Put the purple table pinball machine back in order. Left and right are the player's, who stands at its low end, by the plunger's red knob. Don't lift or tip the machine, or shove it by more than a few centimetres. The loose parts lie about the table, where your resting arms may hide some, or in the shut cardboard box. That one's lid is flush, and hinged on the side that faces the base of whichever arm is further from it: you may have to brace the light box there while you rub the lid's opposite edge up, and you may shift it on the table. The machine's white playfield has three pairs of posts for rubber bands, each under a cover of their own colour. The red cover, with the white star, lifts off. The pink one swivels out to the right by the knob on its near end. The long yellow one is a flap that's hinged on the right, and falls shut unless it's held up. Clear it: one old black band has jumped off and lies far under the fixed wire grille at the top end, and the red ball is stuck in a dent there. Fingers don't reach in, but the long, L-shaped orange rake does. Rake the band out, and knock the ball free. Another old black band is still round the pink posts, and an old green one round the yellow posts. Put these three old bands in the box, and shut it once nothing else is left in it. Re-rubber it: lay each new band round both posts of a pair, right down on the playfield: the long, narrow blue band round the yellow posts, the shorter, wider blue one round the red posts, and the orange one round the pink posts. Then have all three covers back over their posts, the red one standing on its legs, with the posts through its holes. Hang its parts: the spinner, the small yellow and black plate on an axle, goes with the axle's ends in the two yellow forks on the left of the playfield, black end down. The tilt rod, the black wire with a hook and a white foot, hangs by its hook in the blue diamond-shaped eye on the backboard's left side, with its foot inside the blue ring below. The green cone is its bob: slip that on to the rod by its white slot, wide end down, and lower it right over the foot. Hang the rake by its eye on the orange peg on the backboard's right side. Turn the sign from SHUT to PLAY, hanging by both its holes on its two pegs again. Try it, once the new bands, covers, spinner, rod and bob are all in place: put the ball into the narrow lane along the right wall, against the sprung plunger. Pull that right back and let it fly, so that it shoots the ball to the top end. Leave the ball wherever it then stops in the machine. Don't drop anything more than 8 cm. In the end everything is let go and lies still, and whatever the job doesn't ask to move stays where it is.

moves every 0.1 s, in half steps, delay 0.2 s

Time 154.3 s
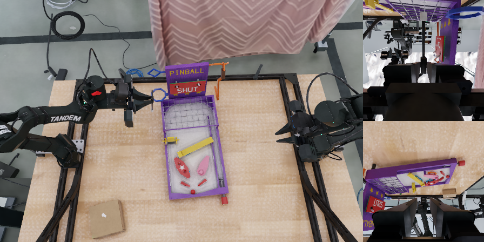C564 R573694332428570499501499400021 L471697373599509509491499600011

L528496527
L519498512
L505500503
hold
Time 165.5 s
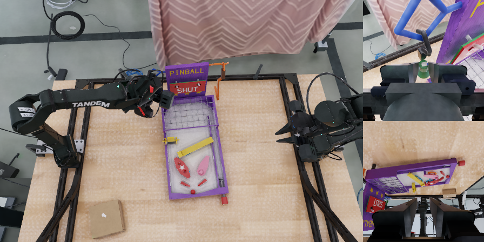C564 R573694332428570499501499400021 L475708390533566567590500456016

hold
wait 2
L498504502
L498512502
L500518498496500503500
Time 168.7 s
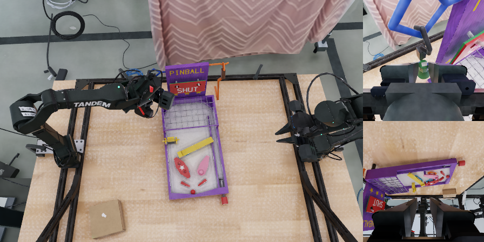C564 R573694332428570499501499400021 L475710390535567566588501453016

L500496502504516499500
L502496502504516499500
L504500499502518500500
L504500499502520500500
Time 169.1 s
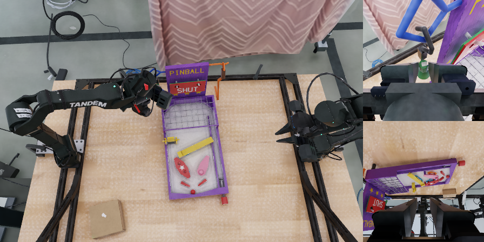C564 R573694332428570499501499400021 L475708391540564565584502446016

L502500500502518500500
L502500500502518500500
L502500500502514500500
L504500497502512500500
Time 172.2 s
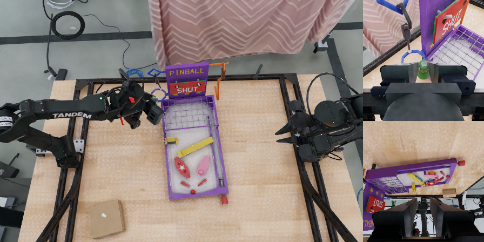C564 R573694332428570499501499400021 L472709376553562557571503430016

L478556400495536507500
L476562393493540507500
L476560393493540507500
L479554406495534507500
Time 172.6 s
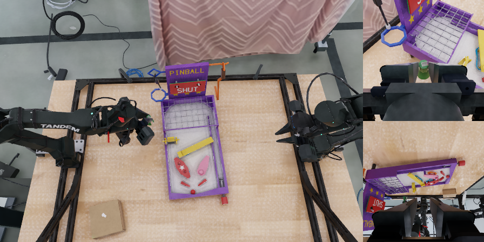C564 R573694332428570499501499400021 L467718358561566543556503417016

L484546420495530505500
L490548451496518503500
L495554475498510500500
L498550490
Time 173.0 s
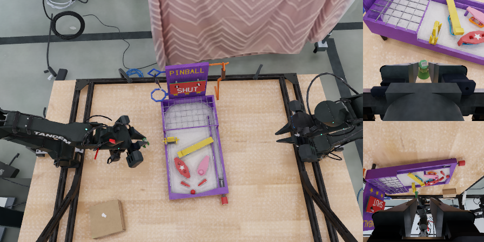C564 R573694332428570499501499400021 L463728341566570526535502406016

L500538498
L502518500
L500506500
hold
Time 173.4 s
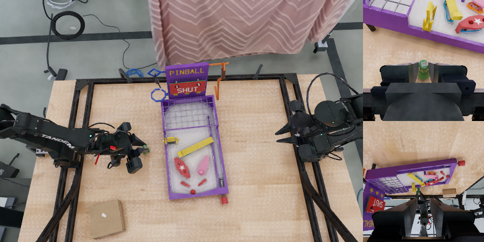C564 R573694332428570499501499400021 L463736339567570524532501405016

hold
L500504500500490500500
L500504502500482500500
L501504504500472500500
L501504504498468500500
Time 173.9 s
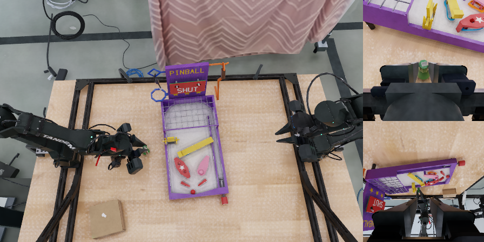C564 R573694332428570499501499400021 L463737338566571526536501407016

L500504502498468500500
L498506502500470500500
L500510502500480500500
L500514502500490500500
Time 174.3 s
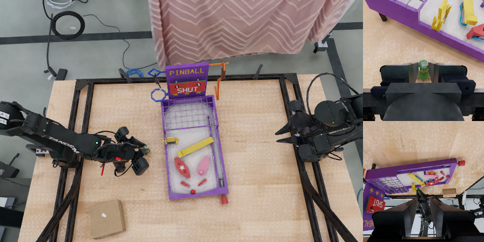C564 R573694332428570499501499400021 L463738339560571537553500415016

L500508502
L500504500
L498504500
hold
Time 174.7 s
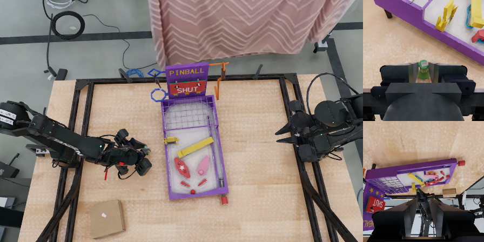C564 R573694332428570499501499400021 L463739340557570543561500420016

hold
L498504500
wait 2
L498502500500500502516
L500502500500500502516
L500500500500500500512
L502496500
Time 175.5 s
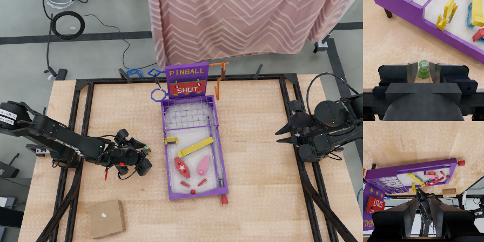C564 R573694332428570499501499400021 L463740340556571543560501420025

hold
hold
hold
hold
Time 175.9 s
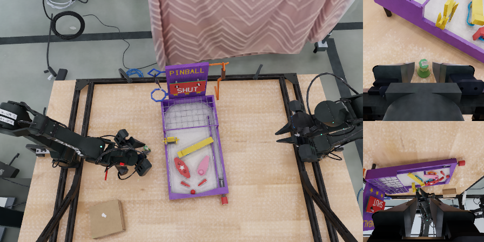C564 R573694332428570499501499400021 L463740339556571543560501420031

hold
L490486492
L478474484
L470460482493498497500
L466456484489496496500
L483460508469490490500
L500470531452486483500
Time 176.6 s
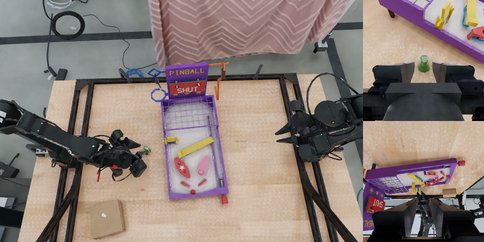C564 R573694332428570499501499400021 L458734337556571542561499421031

L511468553432482475500
L512462561421478471500
L512458567414476469500
L513458565414476469500
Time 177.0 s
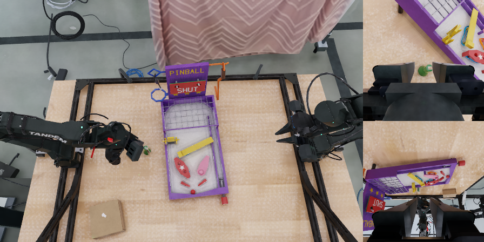C564 R573694332428570499501499400021 L458727344562576522568463436031

L512458567414474469500
L513456565414474469500
L512458567412474469500
L514458567414476469500
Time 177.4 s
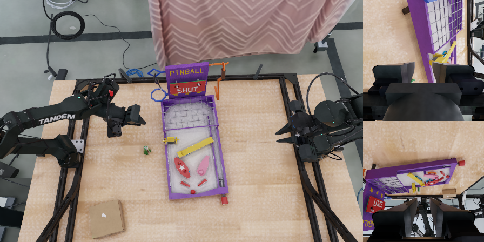C564 R573694332428570499501499400021 L461718358576564492563424485031

L512458569414476469500
L512456571414474469500
L512456571412474471500
L512456571412476471500
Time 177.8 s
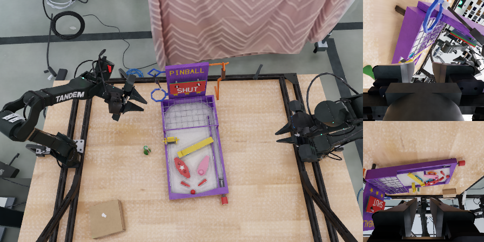C564 R573694332428570499501499400021 L463710373591535478542421545031

L509460565419478472500
L508462562425478472500
L505472544447484480500
L504484528467488488500
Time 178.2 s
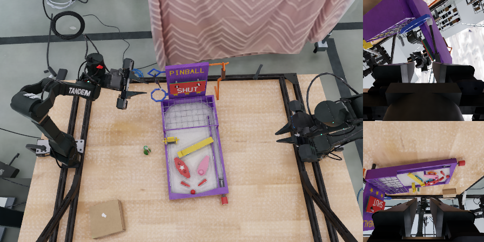C564 R573694332428570499501499400021 L466701387599504484516456588031

L502496512487494497500
hold
hold
hold
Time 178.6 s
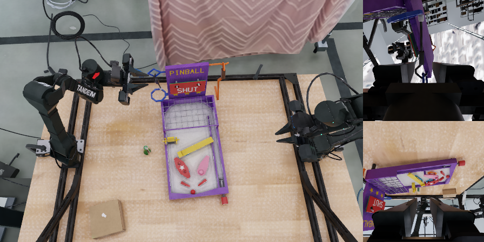C564 R573694332428570499501499400021 L466698392599494492506474596031

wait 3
L514500499
L526498497
L538496496
L544496497500500498500
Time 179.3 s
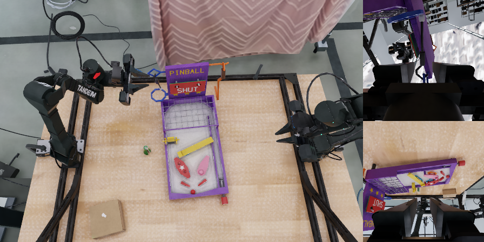C564 R573694332428570499501499400021 L468699392599494491507474596031

L536496499
L524496499
L511496502
hold
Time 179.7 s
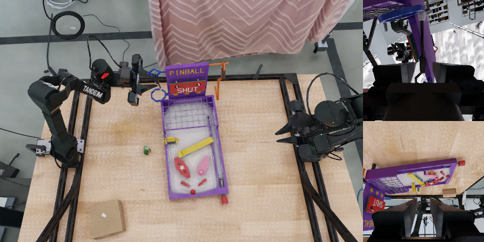C564 R573694332428570499501499400021 L475698391599494491507473596031

hold
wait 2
L498500500500500500492
L500500500500500500492
L500500500500500500484
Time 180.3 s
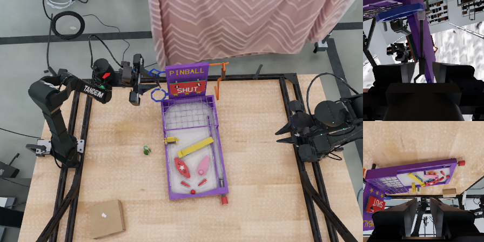C564 R573694332428570499501499400021 L476698391599494491507474596030

L500500498500502500485
L500500500500500500487
L500500500500500500491
L500500500500500500492
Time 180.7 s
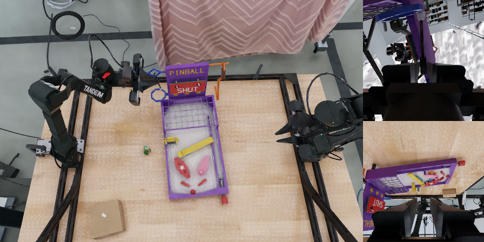C564 R573694332428570499501499400021 L476698391599494491507474596012

L500500500500500500495
L500500500500500500495
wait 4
L500492498
L500482498498500500490
L499486496492496502490
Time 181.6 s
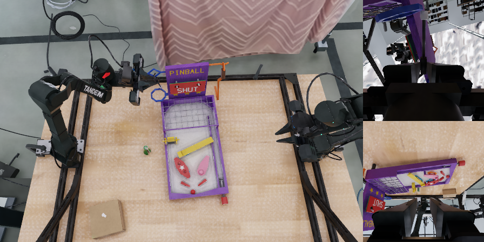C564 R573694332428570499501499400021 L476698391599494491507474596010

L499496496486492503490
L499502496484488503490
L499502496484488503490
L497500495484490503490
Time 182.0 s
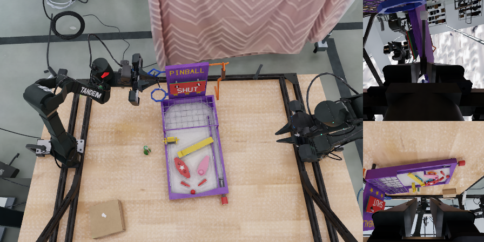C564 R573694332428570499501499400021 L476696391600495495504479598010

L499500494482490504490
L499500494484490503490
L497502496484490503490
L497506496486492503490
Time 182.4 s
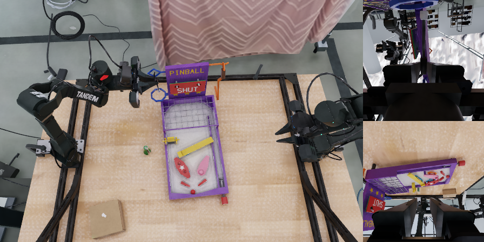C564 R573694332428570499501499400021 L476696389600497503497490599010

L499510496488492502490
L499514496492494502490
L500516500
L498510502
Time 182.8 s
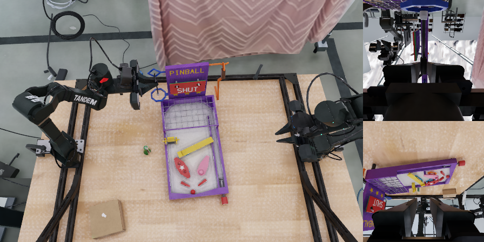C564 R573694332428570499501499400021 L476698389600500508492499600010

hold
hold
hold
hold
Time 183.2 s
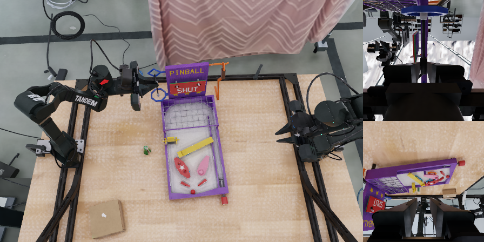C564 R573694332428570499501499400021 L475699389600500510490499600011

L500502500500500500526
L500502498500502500526
L502502498500502500521
L500498500
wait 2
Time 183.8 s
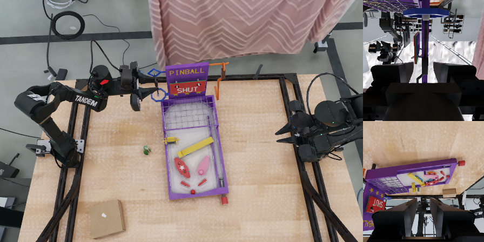C564 R573694332428570499501499400021 L475699388600500509491500600035

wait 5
L481502498
L463504497
L446510484501504504500
L440516475501510506500
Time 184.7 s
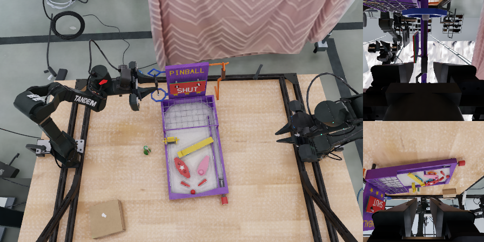C564 R573694332428570499501499400021 L473699389600500509491499600035

L455538450505526513500
L474554432508538519500
L482570410511550524500
L479584398510556531500
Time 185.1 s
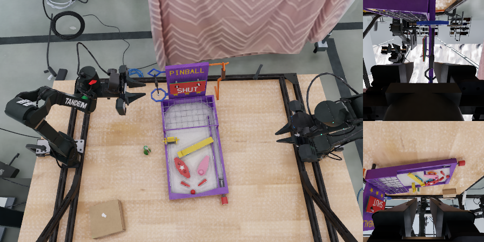C564 R573694332428570499501499400021 L463704382600505498502497600035

L478584392512562530500
L476584391510562531500
L478574402511556526500
L478572411510550527500
